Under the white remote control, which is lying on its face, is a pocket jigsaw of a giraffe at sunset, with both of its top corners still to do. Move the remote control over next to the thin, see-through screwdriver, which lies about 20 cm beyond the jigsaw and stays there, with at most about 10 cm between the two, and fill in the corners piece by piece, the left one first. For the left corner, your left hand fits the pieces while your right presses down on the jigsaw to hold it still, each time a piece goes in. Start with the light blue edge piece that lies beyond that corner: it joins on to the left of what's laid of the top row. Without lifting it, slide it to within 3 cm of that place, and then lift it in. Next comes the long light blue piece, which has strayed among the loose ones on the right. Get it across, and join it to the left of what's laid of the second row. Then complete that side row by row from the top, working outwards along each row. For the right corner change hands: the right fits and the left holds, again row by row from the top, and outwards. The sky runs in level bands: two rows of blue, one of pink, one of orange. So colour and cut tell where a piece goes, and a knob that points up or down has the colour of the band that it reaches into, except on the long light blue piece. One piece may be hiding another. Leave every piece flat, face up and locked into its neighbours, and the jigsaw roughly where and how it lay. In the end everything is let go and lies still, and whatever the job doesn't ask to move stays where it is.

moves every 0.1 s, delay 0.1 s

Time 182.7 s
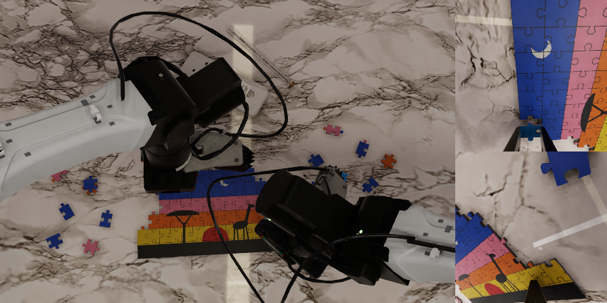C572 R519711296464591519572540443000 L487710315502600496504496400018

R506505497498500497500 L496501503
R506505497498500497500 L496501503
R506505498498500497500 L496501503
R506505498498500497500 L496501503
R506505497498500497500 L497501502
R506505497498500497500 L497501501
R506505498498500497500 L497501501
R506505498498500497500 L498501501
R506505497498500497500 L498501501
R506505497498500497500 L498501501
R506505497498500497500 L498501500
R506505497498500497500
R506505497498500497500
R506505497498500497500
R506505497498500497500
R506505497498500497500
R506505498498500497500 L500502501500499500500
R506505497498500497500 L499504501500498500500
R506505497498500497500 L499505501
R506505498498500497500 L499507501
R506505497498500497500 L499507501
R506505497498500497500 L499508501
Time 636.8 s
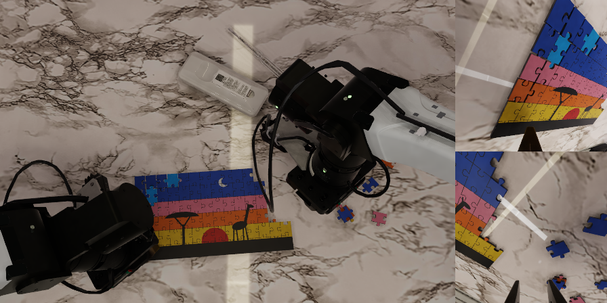C572 R536705305495599484568515572027 L481709291544588516573454551000

R499496518509473503500 L492516499500499505500
R497500516508476503500 L493514499501499504500
R495500515508479503500 L496509499
R495501513507481504500 L496507499
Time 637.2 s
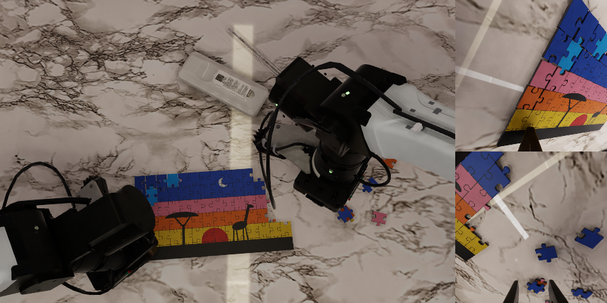C572 R538707307499599487550511586027 L480711291542589518573455551000

R495502511507483503500 L495507499
R495502510506484504500 L495507498
R494499509505488504500 L495506498499500503500
R493500508506487504500 L494506498498500503500
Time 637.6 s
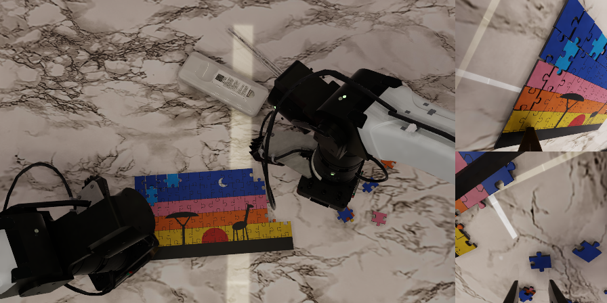C572 R538709309501600490538509592027 L481711291543588518573454551000

R492500508506485504500 L494506498498500503500
R492498507506488504500 L494506498498500503500
R492495507505491504500 L494506498498500503500
R491493507504495504500 L494506498498500503500
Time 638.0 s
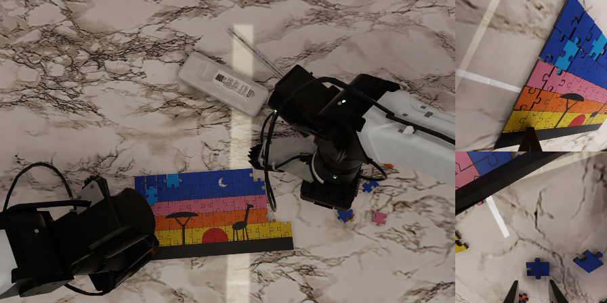C572 R539711309502600492529507595027 L481711291543588518573454551000

R491492506503496504500 L494506498498500503500
R491492505503497504500 L495506498498500503500
R491492505503498504500 L494506498498500503500
R492492505503499504500 L494506498498500503500
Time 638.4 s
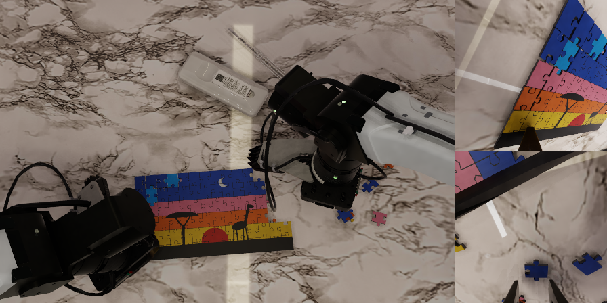C572 R539711310501600493527506596027 L481711291543588518573454551000

R493492504503499503500 L494506498498500503500
R493492504502499503500 L494506498498500503500
R494492503502499503500 L494506498498500503500
R495492503502500502500 L495506498498500503500
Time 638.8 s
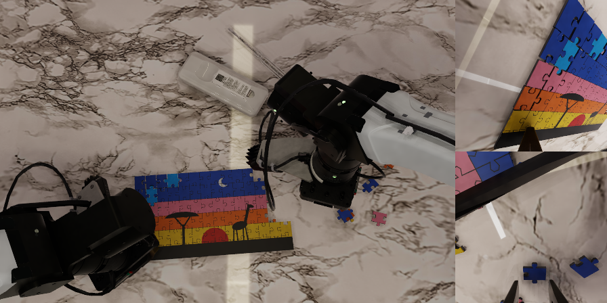C572 R538712310501600494526506596027 L481711291543588518573454551000

R495492503 L494506498498500503500
R495493503 L494506498498500503500
R496494502 L494506498498500503500
R498497501 L495506498498500503500
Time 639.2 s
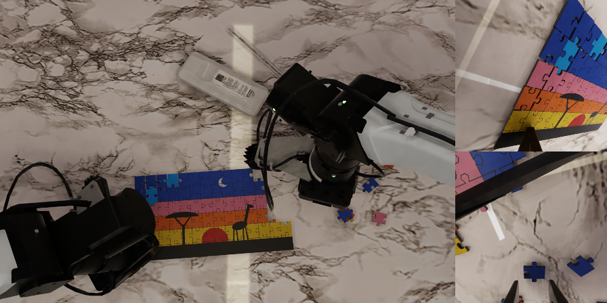C572 R537710311499600495525505597027 L481711291543588518573454551000

L494506498498500503500
L495506498498500503500
L494506498498500503500
R500503499 L494506498498500503500
R499506499 L494506498498500503500
R499508499 L494506498498500503500
R499511499 L494506498498500503500
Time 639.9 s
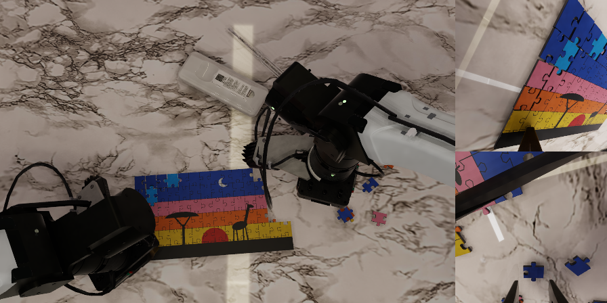C572 R537710311498600496525504597027 L481711291543588518573454551000

R500512499 L494506498498500503500
R501514499 L494506498498500503500
R502514498 L494506498498500503500
R504515497 L494506498498500503500
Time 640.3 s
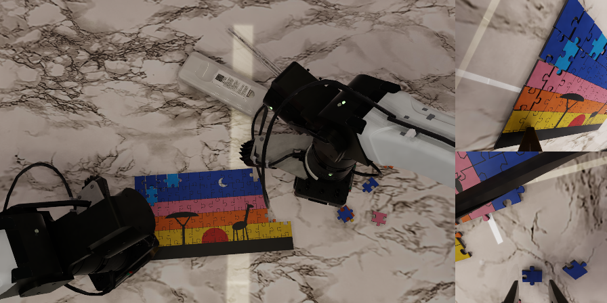C572 R535710312497600498525503597027 L481711291543588518573454551000

R505515496497501498500 L494506498498500503500
R505515495497501498500 L494506498498500503500
R506515495497501497500 L494506498498500503500
R506515495497501497500 L494506498498500503500
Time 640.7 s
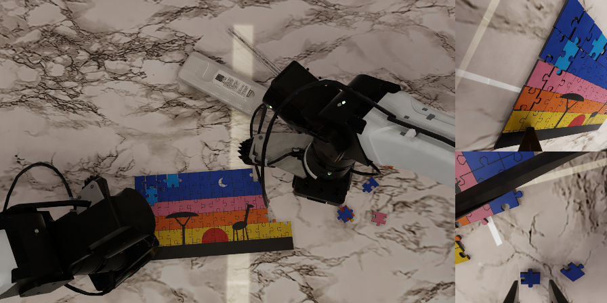C572 R535710312496600498525503597027 L481711291543588518573454551000

R507514494497501497500 L494506498498500503500
R507513494497500497500 L494506498498500503500
R506508495498500498500 L494506498498500503500
R502503499 L494506498498500503500
